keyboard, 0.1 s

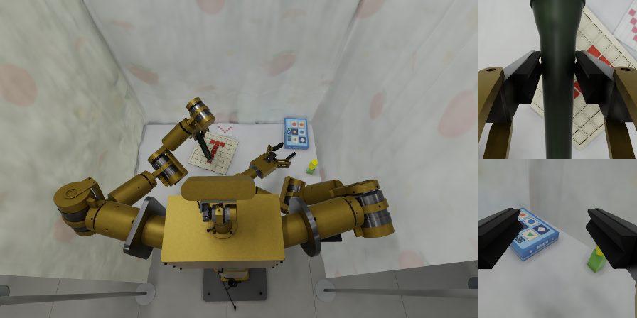R 225 1058 596, 72 29 63, 67 -8 -74, 67. L -221 1114 708, -12 97 23, 90 0 43, 34. Camera 1248, -1 89 46, 100 1 0

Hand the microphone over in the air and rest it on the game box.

R> a24 f6 w14 k2 q4 j1 L> x18
